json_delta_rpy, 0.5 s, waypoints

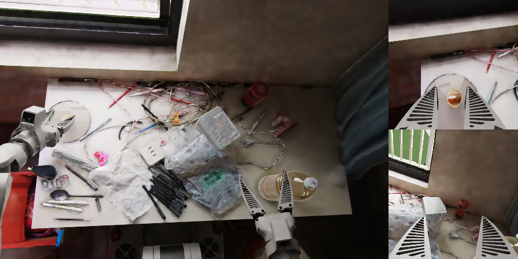R 344 -251 259, 94 2 -35, 13 -94 31, 119. L 587 382 71, 62 -17 -77, -25 -97 1, 65. Camera 300 69 1020, 24 -15 -96, -4 -99 15

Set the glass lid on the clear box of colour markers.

{"left": {"position": {"x": -4.6, "y": -5.7, "z": -39.9}, "rotation": {"roll": -0.1, "pitch": 0.0, "yaw": 0.0}, "grip": 0.53}}
